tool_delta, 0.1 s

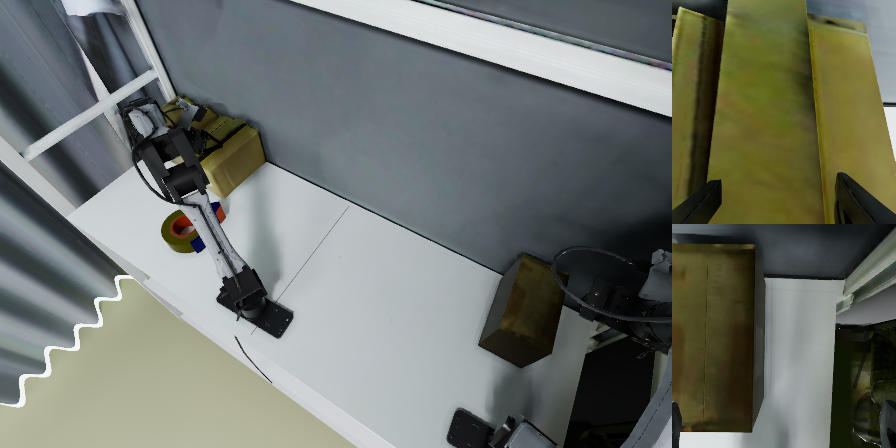R 483 583 204, 22 89 40, 87 0 -49, 98. L -366 715 777, 60 62 50, 77 -28 -57, 53. Camera 851, 0 83 56, 100 0 0

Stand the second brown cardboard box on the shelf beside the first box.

R500500500500500500501 L494495499503496501490
